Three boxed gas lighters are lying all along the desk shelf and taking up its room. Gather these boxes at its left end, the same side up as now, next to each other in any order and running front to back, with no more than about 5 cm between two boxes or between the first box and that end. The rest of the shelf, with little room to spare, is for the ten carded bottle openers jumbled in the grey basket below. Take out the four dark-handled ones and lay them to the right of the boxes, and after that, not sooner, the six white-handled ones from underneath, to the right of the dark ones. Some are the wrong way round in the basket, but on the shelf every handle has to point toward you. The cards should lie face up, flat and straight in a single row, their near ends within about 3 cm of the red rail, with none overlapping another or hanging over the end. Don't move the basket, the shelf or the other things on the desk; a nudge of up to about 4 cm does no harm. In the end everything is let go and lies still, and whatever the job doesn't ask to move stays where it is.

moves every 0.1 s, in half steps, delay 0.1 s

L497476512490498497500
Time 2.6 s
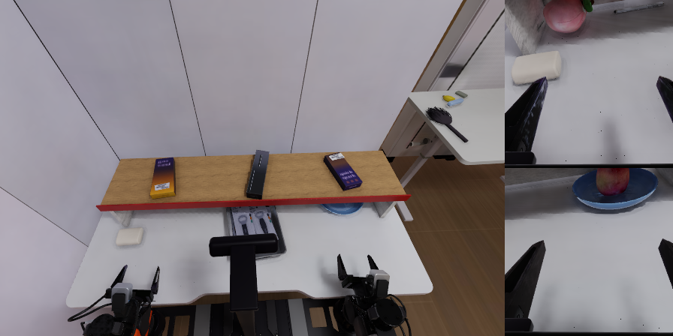C551 R580685315500509600599513499093 L415686306499515599599512499093

L498452526481498492500
L497438540477498490500
L494440546477498492500
L496448554477498492500
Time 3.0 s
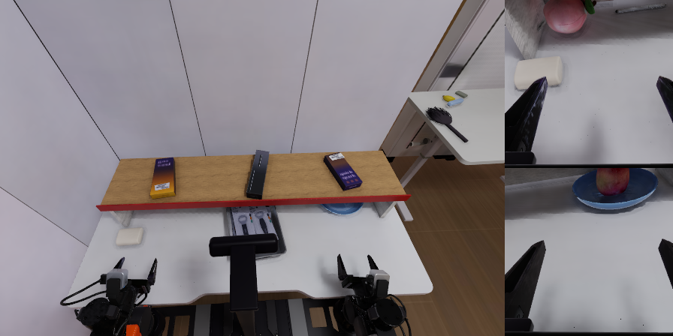C551 R580685315500509600599513499093 L414678311498525597600507501093

L501454560477500492500
L499466566476498494500
L494472570476496494500
L496480572479496492500
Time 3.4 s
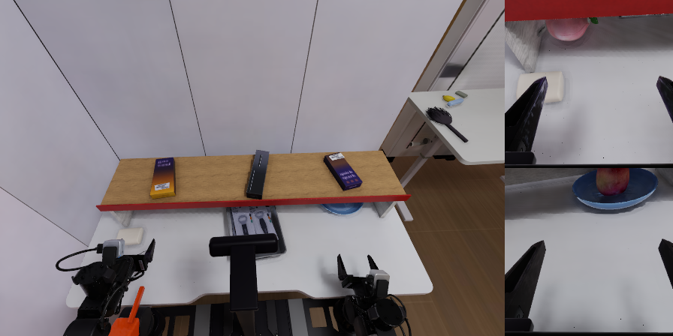C551 R580685315500509600599513499093 L413668324497541591600502502093

L496480574481496492500
L502480574486498497500
L508476573492496499500
L516476572494498502500
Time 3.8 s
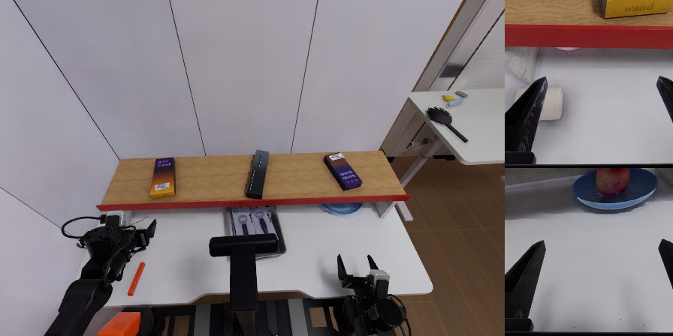C551 R580685315500509600599513499093 L412664337494549587600499508093

L520474574494500502500
L518476576494498500500
L518480576494498500500
L518484576494498500500
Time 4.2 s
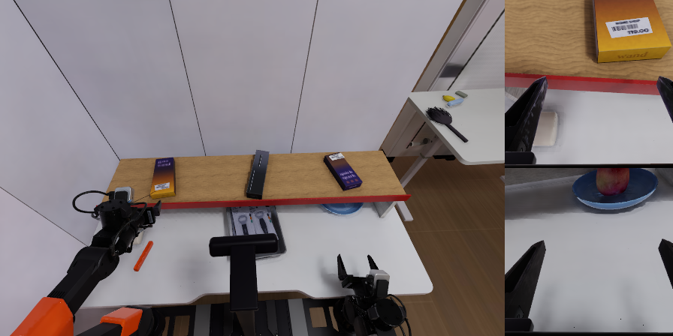C551 R580685315500509600599513499093 L415659351491551586599499510093

L516484574492496499500
L512492547
L513492543
L511492543496498500500
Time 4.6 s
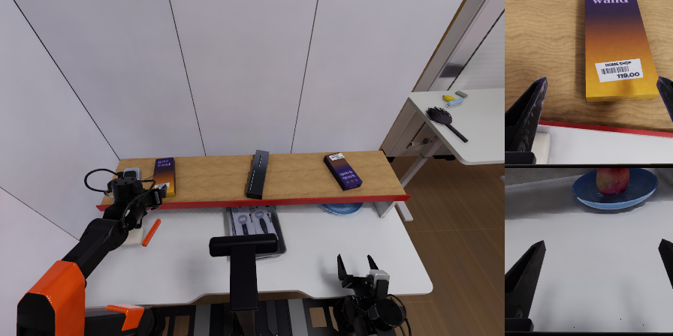C551 R580685315500509600599513499093 L417657361489554583599500513093

L510490547
L510498531
L508498525
L508496523496500500500
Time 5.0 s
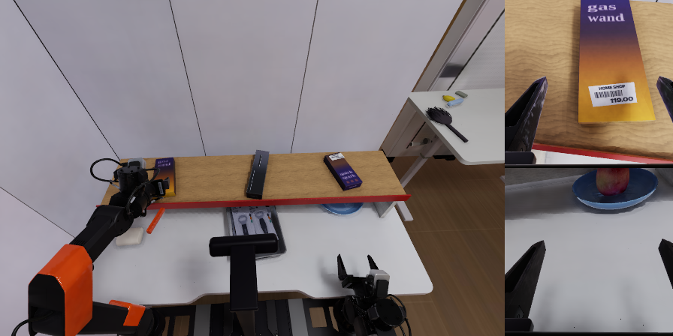C551 R580685315500509600599513499093 L417655367488554583599499514093

L508494525
L508498523
L507500519498500500500
L507500517
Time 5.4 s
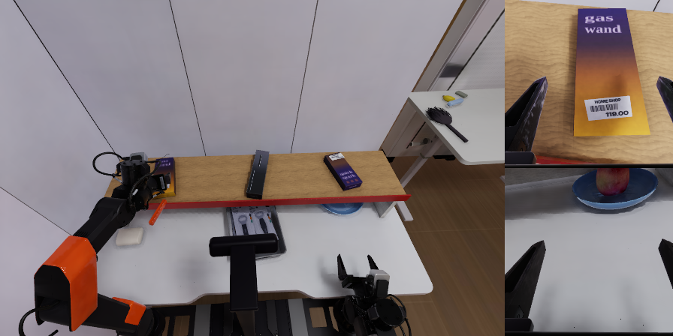C551 R580685315500509600599513499093 L418654371487555582599499516093

L507500517498500502500
L507500517
L507502511
L506502506
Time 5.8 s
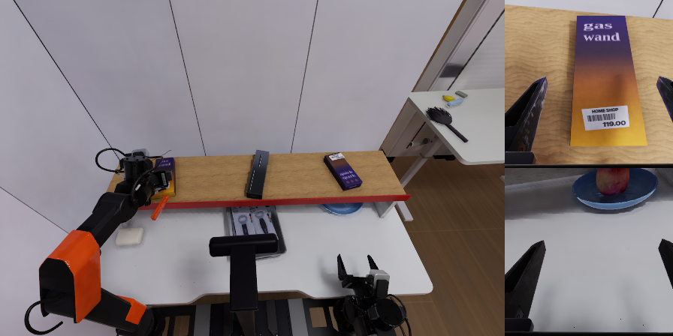C551 R580685315500509600599513499093 L418653374486555582599500516093

L504502502
L504502502
L504502502
L504502502
L504502502
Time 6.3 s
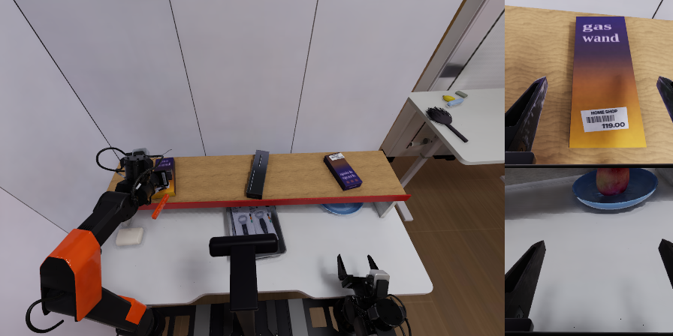C551 R580685315500509600599513499093 L419653374486556582599500516093

hold
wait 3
L499522516496498500500
L499542532494496498500
L499558538494496498500
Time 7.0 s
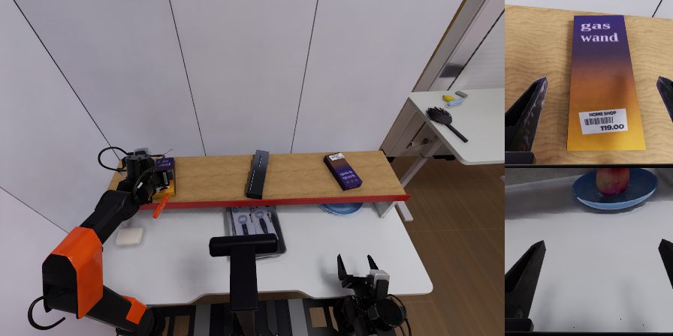C551 R580685315500509600599513499093 L419655376486557581599500516093

L497560534494496500500
L496540520
L495534508
L496534502
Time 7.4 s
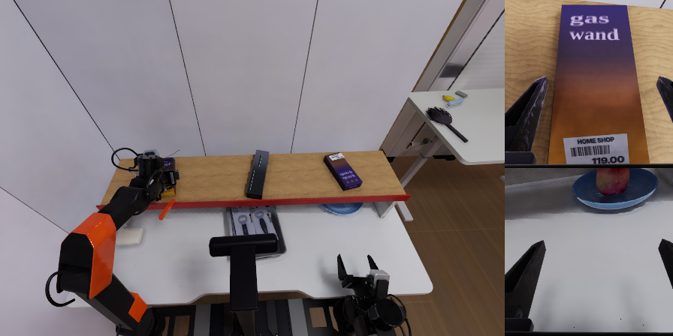C551 R580685315500509600599513499093 L420665382486559579598500517093

L494528498
L494514498500498500463
L496502500500498500463
L496500500500498500477
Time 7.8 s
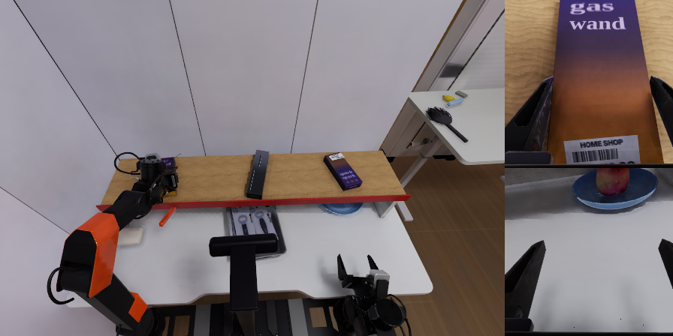C551 R580685315500509600599513499093 L420668381485559579598500518069

L498500500500500500488
L498500500500500498488
L496500500500498500488
L496490500
L498480500
L500466500
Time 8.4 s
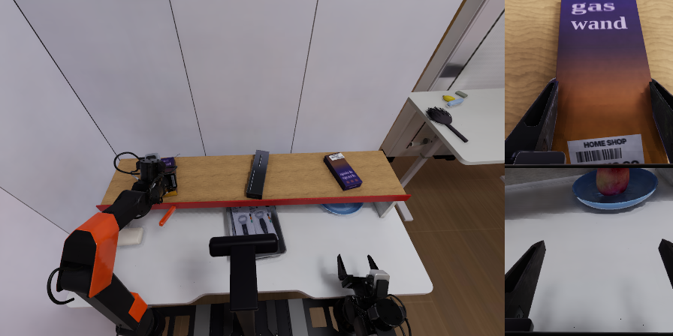C551 R580685315500509600599513499093 L420668381485560579598500518069

L500454502
L500464504
L500480504
L500494500
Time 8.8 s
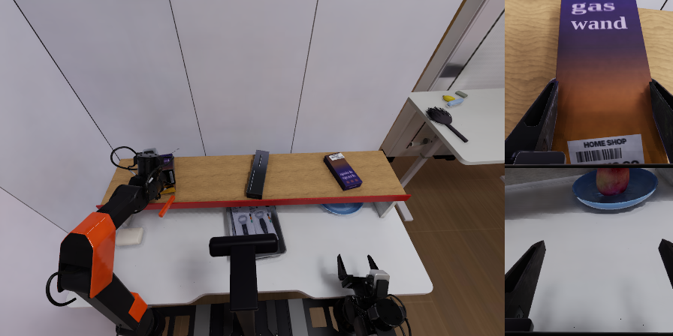C551 R580685315500509600599513499093 L420663381485560578598500518069

L500494500
L500494500
L500494500
L500494500
L500494500
L500496500
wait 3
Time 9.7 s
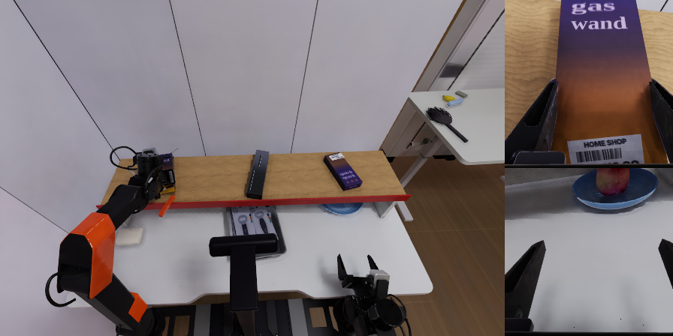C551 R580685315500509600599513499093 L419662381485560579598500518069

hold
L477498506500504500490
L453496510500508500490
L431498509500506500490
L426500502500506500490
L426504498500506500490
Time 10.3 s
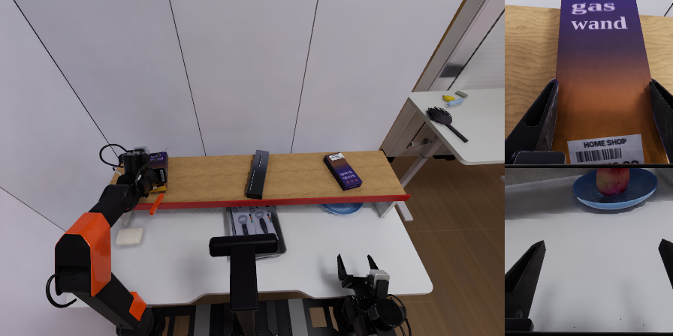C551 R580685315500509600599513499093 L411662383490560580599500512069

L426506494500504500490
L426508492500504500490
L426508492498506500490
L426510492498506500490
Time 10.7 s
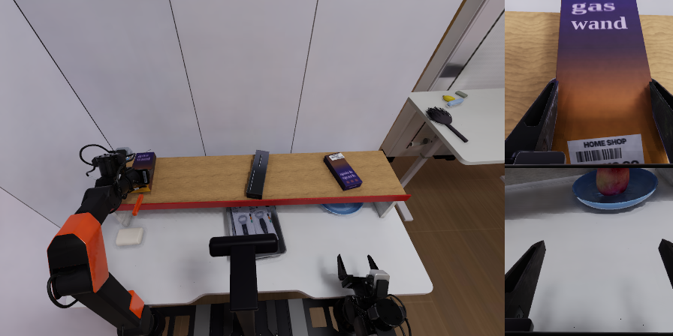C551 R580685315500509600599513499093 L397662382496559581600499506069

L426512494498504500490
L426516494498504500490
L428520494498506500490
L448530496
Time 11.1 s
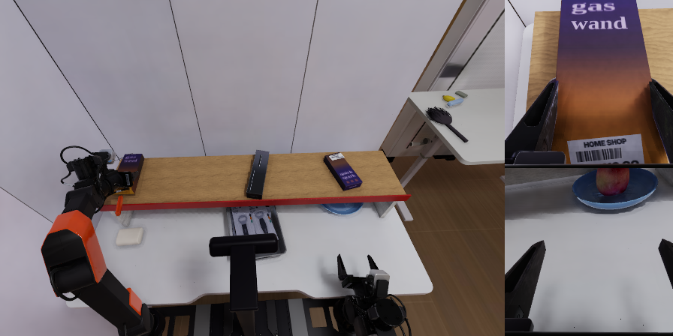C551 R580685315500509600599513499093 L386663381499559581600500501069

L466538495
L486534497
L496528498
L500516500498502500514
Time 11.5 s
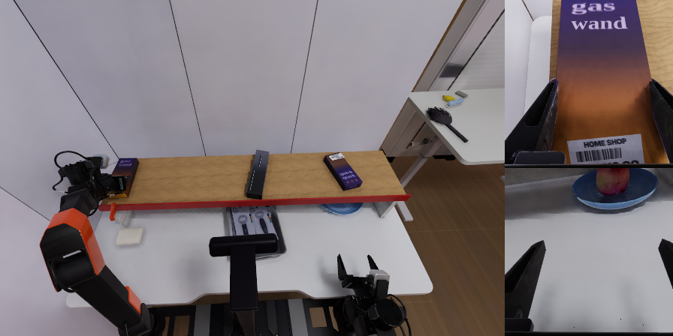C551 R580685315500509600599513499093 L380668380500559581600500501069

L500512500498502500513
L500510498498502500509
L500510498
L500510498
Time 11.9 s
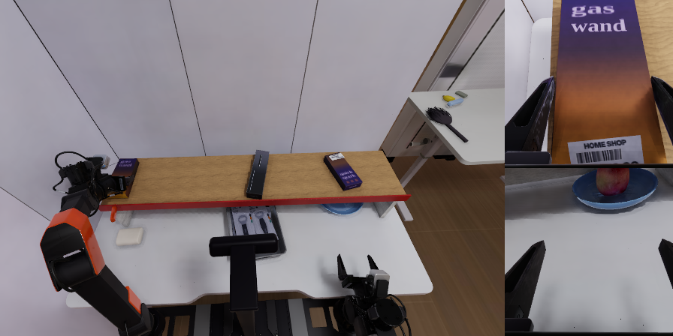C551 R580685315500509600599513499093 L380668381500559581600501500081

L500510498
L501494492
L499480488
L499452482
L500428476
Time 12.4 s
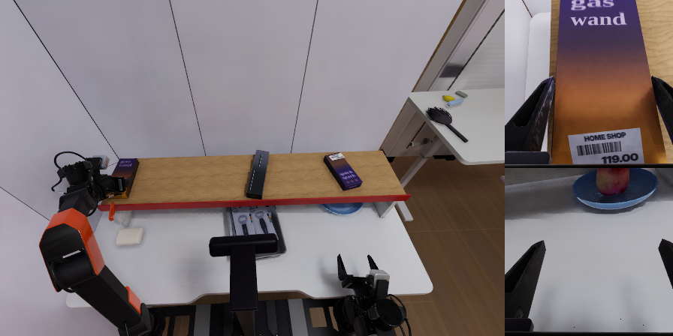C551 R580685315500509600599513499093 L380667379501561579600499500081

L499444484
L498472494
hold
hold
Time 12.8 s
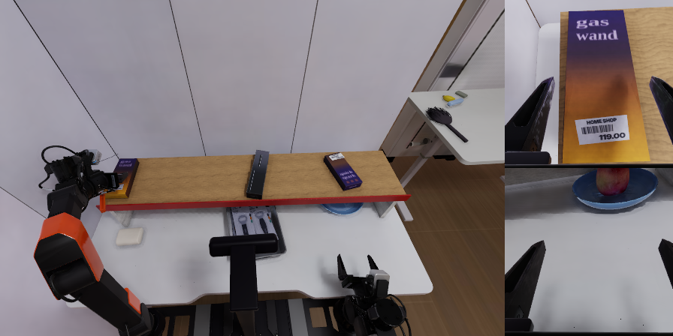C551 R580685315500509600599513499093 L380658376500559581600501500081

hold
R499486508494500498500 L528502498500500498512
R499472514488498495500 L556498498500502498512
R498460520485498493500 L579494496502506500506
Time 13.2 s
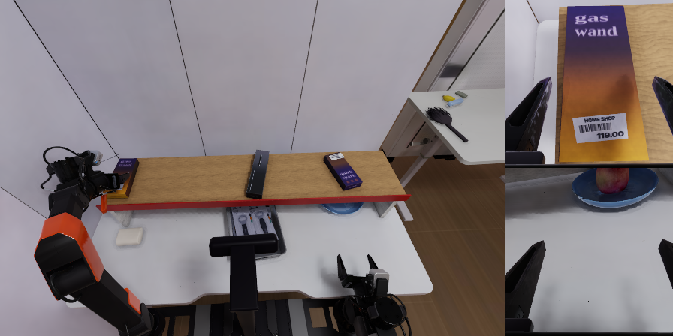C551 R580683316500513599599512498093 L384660376500560580600499500091

R494460524483496493500 L583486497504506502500
R496464528482498495500 L585490495
R497470532480498494500 L585492497504506498500
R495472536481498492500 L585492497504506498500
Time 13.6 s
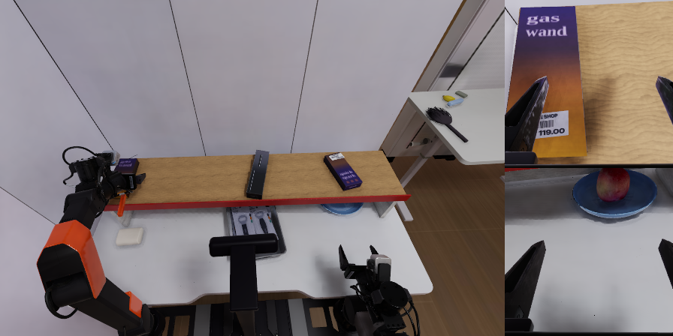C551 R580675320501521598600508498093 L399658376501559581600500498092

R491476539481494492500 L583494495504506500500
R497478540482498495500 L585492495504508500500
R499480540482498495500 L585492495502506500500
R502482544482502495500 L583492495502506500500
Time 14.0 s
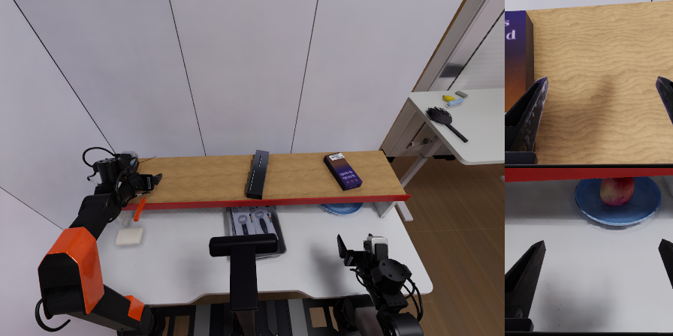C551 R578669327496531595600503503093 L413657375502558582600500497092

R508486547482504495500 L585492495502506498500
R492490548482494497500 L583492495504506498500
R500492548484498497500 L585492495504508498500
R502492548486498495500 L585492495502506498500
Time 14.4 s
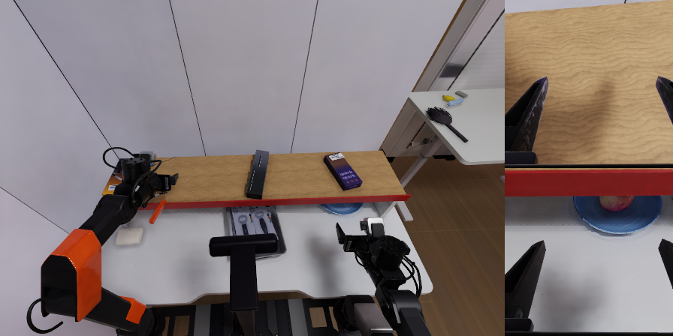C551 R578666335498539592600500502093 L428657374505556582600500494092

R502492548488498495500 L583492495502506500500
R506490549492496497500 L585492497504506500500
R508490547494494500500 L585496495502506498500
R516490545496496502500 L585496495502506498500
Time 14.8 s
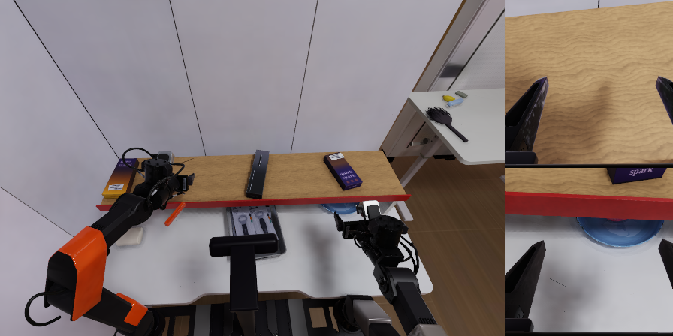C551 R578664343495544590600498507093 L442655373506555584600500493092

R516486547498496502500 L585494495502506500500
R520486548500496500500 L585494495502506500500
R516486547500496500500 L585494497502506498500
R518488548498496500500 L585494495502506498500
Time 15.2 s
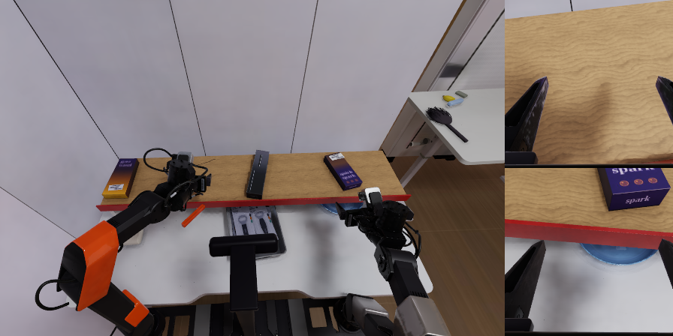C551 R580661350491544590599498511093 L455654373508554584600500491092

R514488549498494500500 L583496495500506500500
R516490549498494502500 L585496495500506500500
R514490549498494502500 L583494497502506498500
R516490549498494500500 L583494495502506498500
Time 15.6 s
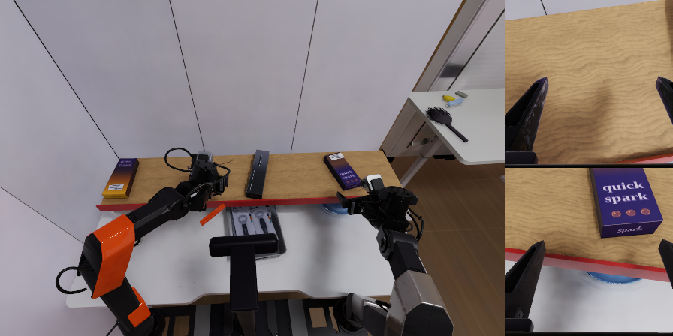C551 R582658359486544589599499516093 L470653372510553584599500488092

R514492549498492500500 L583494495
R514494547498494502500 L583494495502504498500
R516494547498494502500 L583496495504506498500
R512498531 L553498494
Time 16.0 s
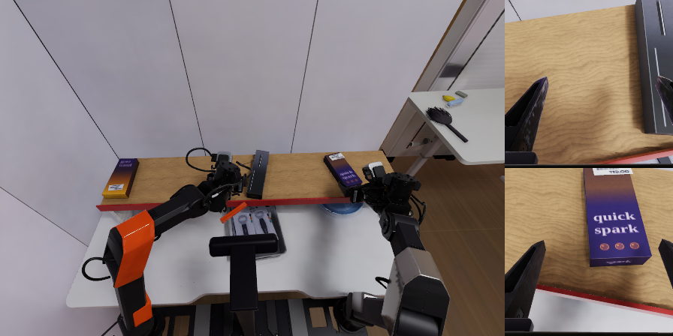C551 R584654368480543588597499523093 L486652372512552585599500486092

R512500527498498500500 L546498496
R508498527498496500500 L546494496
R508492529500496500500 L552492496
R506498521 L537498495
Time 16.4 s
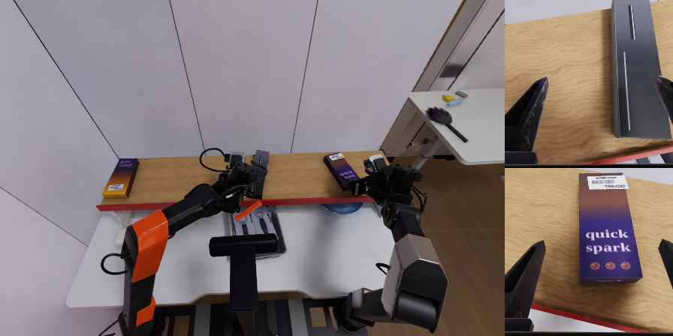C551 R585653373478543588597499525093 L495652371513551585599500485092

R507500517498498502500 L528498496502502500500
R505500514 L524496498
R507498515500498500500 L526494496
R505498512 L522498496
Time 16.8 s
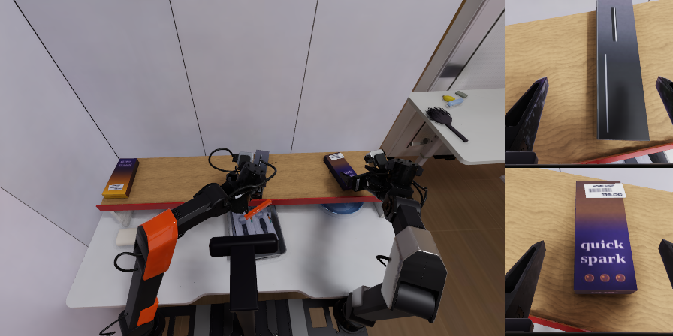C551 R586652376476543587596499526093 L499652371513551585599500484092

R505498510 L520500496500502498500
R505498510500498500500 L520498498
R505500510 L518496497
R505500510 L520496498
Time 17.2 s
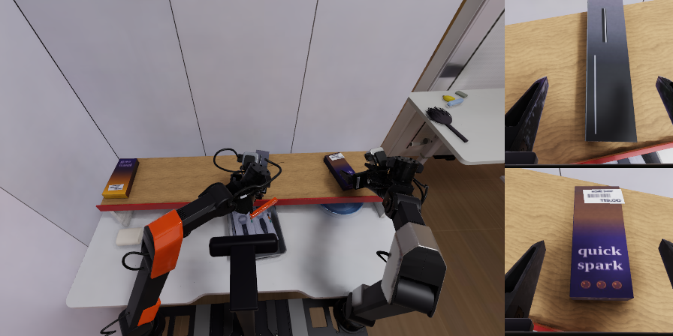C551 R586652377475543587596499528093 L502652371514551585599500484092

R504500506 L512498497
L508498497
L502498496
L502498496
